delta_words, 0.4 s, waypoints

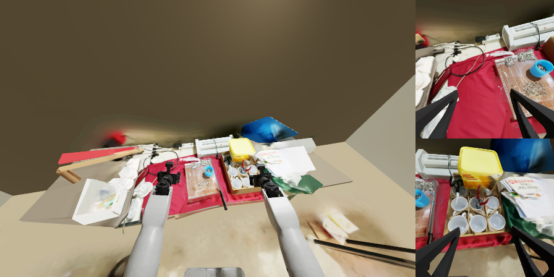R 334 734 438, 6 62 78, 99 -15 4, 89. L -245 724 449, -10 59 80, 99 15 2, 89. Base. Camera 1028, 0 67 74, 100 0 0

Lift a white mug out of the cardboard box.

R tipaway 0 L right 0 B518500500
